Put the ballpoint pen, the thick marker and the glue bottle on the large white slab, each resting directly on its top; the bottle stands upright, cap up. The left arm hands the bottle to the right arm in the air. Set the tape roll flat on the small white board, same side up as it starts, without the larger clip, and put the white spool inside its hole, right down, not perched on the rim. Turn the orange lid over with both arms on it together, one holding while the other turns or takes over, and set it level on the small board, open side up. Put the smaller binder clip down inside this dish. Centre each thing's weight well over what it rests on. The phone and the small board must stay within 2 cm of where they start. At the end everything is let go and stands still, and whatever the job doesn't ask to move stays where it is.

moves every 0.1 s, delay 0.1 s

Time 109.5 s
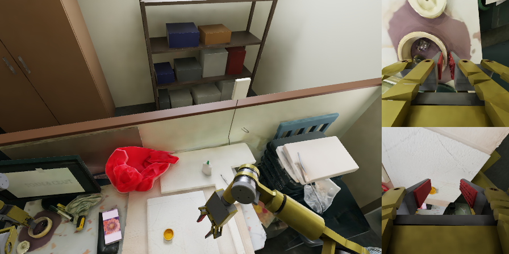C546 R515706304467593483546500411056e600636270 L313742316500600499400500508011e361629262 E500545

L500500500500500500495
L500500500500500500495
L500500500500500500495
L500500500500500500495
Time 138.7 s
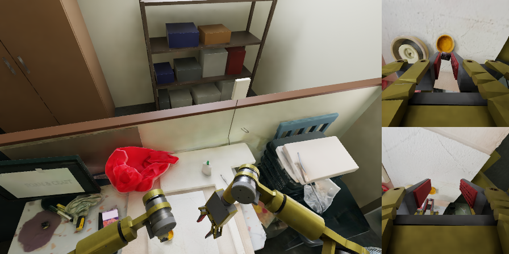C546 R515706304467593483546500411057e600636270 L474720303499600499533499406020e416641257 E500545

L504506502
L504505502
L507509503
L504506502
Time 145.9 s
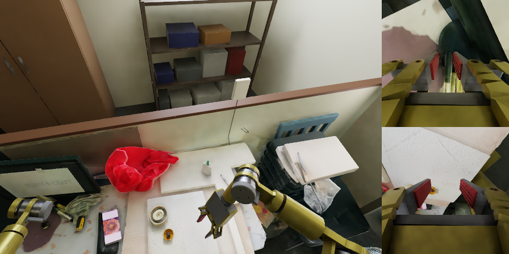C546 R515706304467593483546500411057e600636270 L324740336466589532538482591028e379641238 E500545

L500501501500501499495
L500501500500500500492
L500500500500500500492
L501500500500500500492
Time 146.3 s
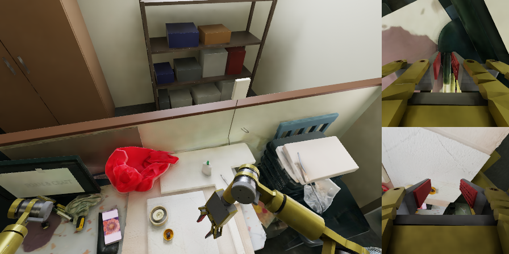C546 R515706304467593483546500411057e600636270 L324741336467589532538482590018e379641239 E500545

L499499500500500500494
L500500499500500500494
L500500500500500500495
L501500500500500500495
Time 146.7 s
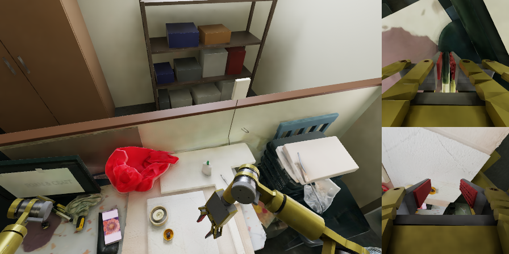C546 R515706304467593483546500411057e600636270 L324740336467589532538482591014e379641238 E500545

L501481499500500500506
L503463497
L512456493
L519454488
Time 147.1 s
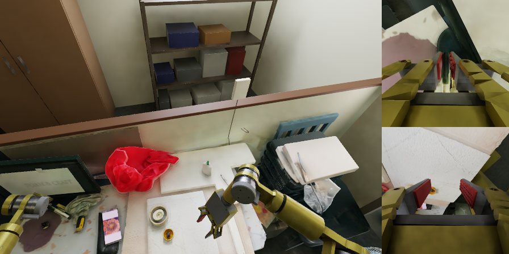C546 R515706304467593483546500411057e600636270 L326730335467589532538482591014e379641235 E500545

L521454486
L521453486
L512474493
L503495499
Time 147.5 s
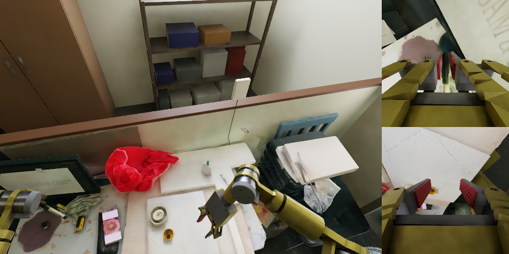C546 R515706304467593483546500411057e600636270 L334711330467589532538481591014e383642229 E500545

hold
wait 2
L507502501499503501500e502500500
L525508505497510501500e505501499
L549514508494520501500e509502499
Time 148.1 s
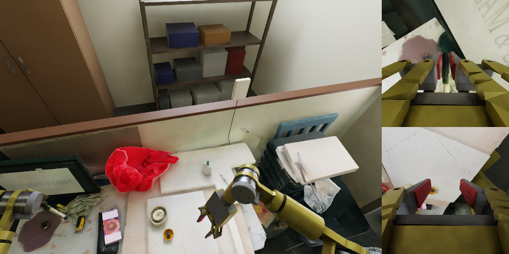C546 R515706304467593483546500411057e600636270 L337711330468589532543483589014e384642228 E500545

L570517510493529502500e513503497
L588518509493535503500e516503495
L602516506493539503500e518503495
L611511503495541503500e520503496
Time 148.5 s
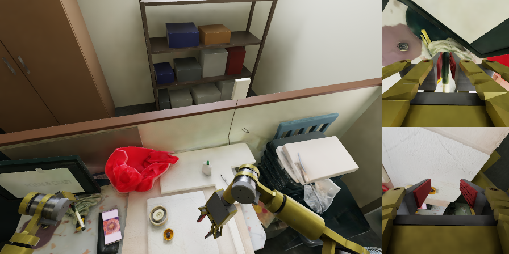C546 R515706304467593483546500411057e600636270 L370718333480591535580494560014e390643227 E500545

L613505499497541502500e521502495
L609499494499539501500e521501495
L599492493502535501500e520501494
L584489490503530501500e517500495
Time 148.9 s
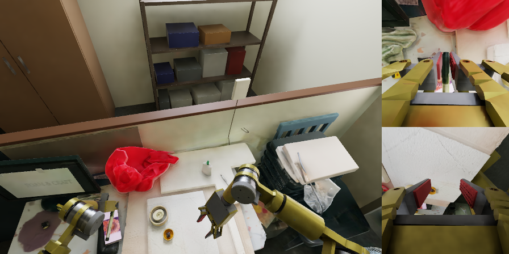C546 R515706304467593483546500411057e600636270 L417720331500592538600499502014e398644225 E500545

L563490491502522500500e513500497
L537493494501512500500e508500499
L513497499501504500500e503500500
L503500500
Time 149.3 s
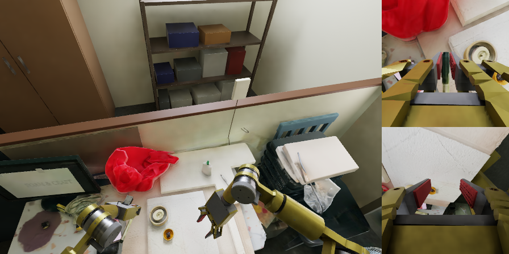C546 R515706304467593483546500411057e600636270 L440716328511591540597500474014e403644223 E500545

hold
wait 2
L510499505501504500500e500501507
L537498519502514500500e500502525
L566497534504526500500e501503549
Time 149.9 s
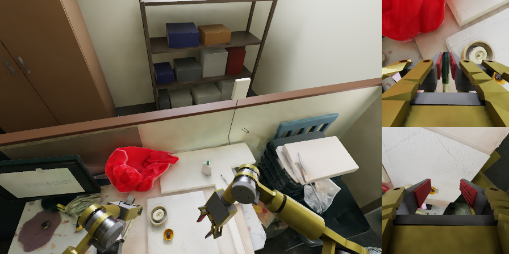C546 R515706304467593482546500411057e600636270 L445716330513591539595500468014e403644227 E500545

L581494542507535502500e501499567
L580492544509539506500e500491578
L566493543509539509500e501483582
L544495542509536512500e501475577
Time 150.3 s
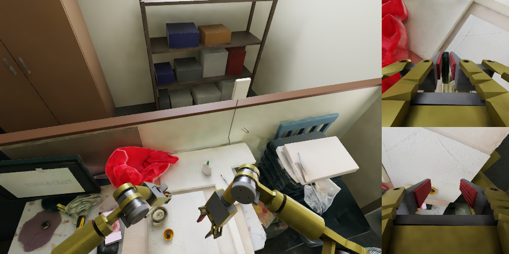C546 R515706304467593483546500411057e600636270 L479715346530588536564509424014e405642254 E500545

L523495540508529512500e501472566
L508495535507520510500e501474550
L501496524505511507500e500482530
L499499510501504503500e501492512
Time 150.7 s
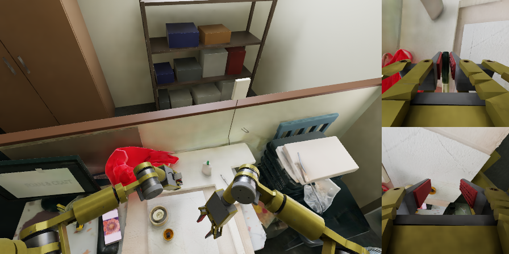C546 R515706304467593483546500411057e600636270 L489714360530589533528525407014e405633279 E500545

L499499502
hold
hold
hold
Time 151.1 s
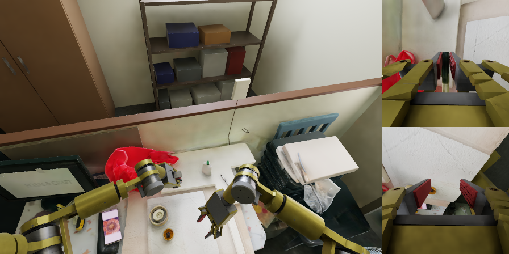C546 R515706304467593483546500411057e600636270 L488714362529590533525526407014e406631282 E500545

hold
L503504504
L507507507
L505504505
L504504505
L506507508
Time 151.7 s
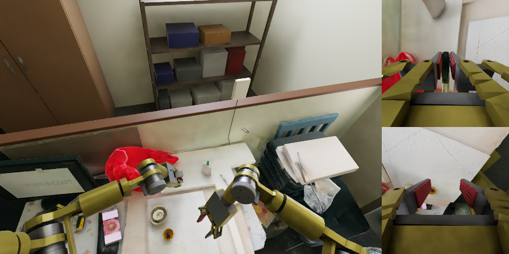C546 R515706304467593483546500411057e600636270 L490716364529590533525526407014e408630283 E500545

L504505505e509499500
L504504505e509499500
L507507507
L504505505
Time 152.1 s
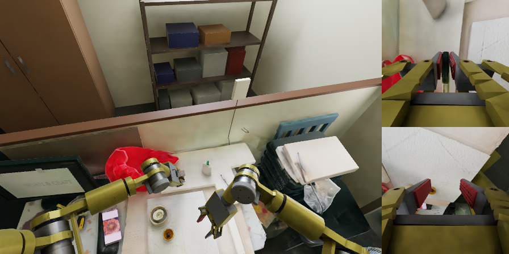C546 R515706304467593483546500411057e600636270 L492719366529590533525526407014e412628284 E500545

L505504505
L507506508
L504504505
L504504505
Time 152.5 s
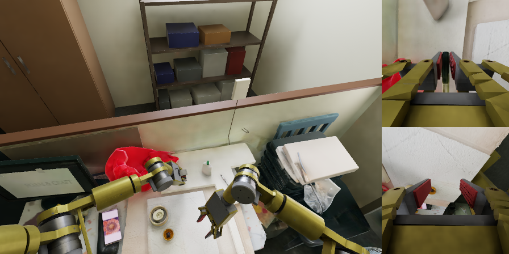C546 R515706304467593483546500411057e600636270 L494721369529590533525526407014e416626286 E500545

L507507507
L505504505
L504504505501500500500
L506507508
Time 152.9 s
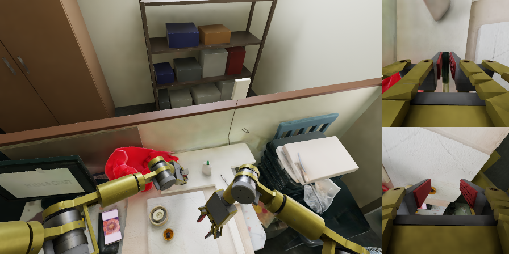C546 R515706304467593483546500411057e600636270 L496724371529590533525526407014e420623288 E500545

L504504505
L504503505
L507507507
L505504505
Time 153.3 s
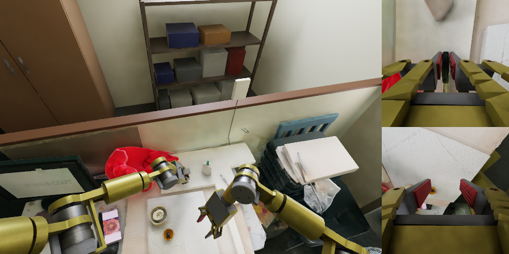C546 R515706304467593483546500411057e600636270 L498727374529589534525527407014e425619291 E500545

L503505503
L503510503
L501506502
L497503504
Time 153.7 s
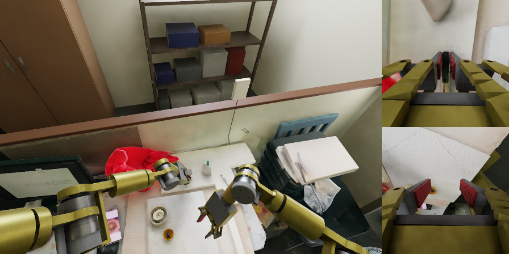C546 R515706304467593483546500411057e600636270 L500730374530589534526526407014e430612295 E500545

L499505501
L500504500500500500515
L500501501500500501515
L499501501500500501512
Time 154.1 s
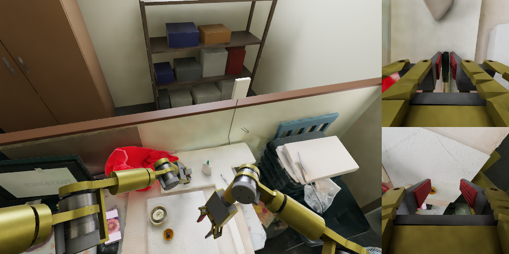C546 R515705304466593483546500411057e600636270 L500730376529589534525528407021e432610296 E500545

hold
hold
hold
hold
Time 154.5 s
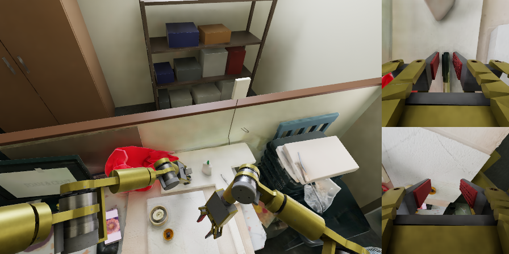C546 R515705304466593483546500411057e600636270 L500730376529589535525528407027e431609297 E500545

L497484495
L493467490
L485462483e439530492
L478465476
